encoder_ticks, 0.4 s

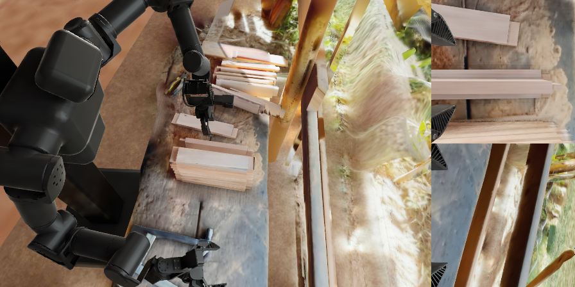R joints 11 -9 -17 -118 7 45 36, 485 -332 159, 80 20 -57, 27 -96 3, 108. L joints 68 127 43 -119 147 19 50, 381 215 179, 17 -1 -99, -6 -100 0, 76. Camera 461 -466 1156, -4 53 -85, 100 8 0
2171,1943,1852,703,2131,2560,2460,108,2826,3494,2540,699,3719,2267,2614,76

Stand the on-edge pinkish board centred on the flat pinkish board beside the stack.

2171,1943,1852,703,2131,2560,2460,108,2813,3479,2537,684,3720,2269,2621,80
